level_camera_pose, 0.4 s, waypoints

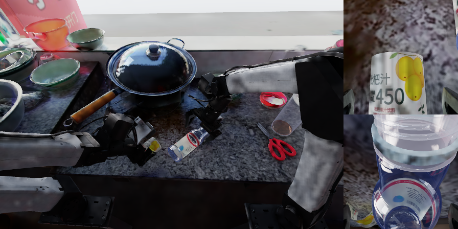R 81 512 345, -42 89 -17, 65 16 -75, 93. L -113 529 302, 47 76 44, 68 1 -73, 84. Camera 566, -2 75 66, 100 3 0
R520628336458589483565516425093 L472632325547576544568501427084

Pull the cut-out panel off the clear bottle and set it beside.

R524612337458589484565518426093 L468621321547577543567500426085
